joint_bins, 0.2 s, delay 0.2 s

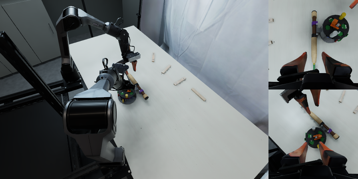R joints 60 87 -50 -15 32 30, 205 -14 129, 36 31 -88, 65 -76 0, 32. L joints -9 109 -69 -32 54 95, 327 102 89, -1 -42 -91, -100 5 -1, 45. Camera 14 -423 688, 33 51 -79, 84 -54 1

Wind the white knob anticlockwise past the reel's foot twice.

130 124 131 127 130 131 83 129 126 127 129 131 127 118
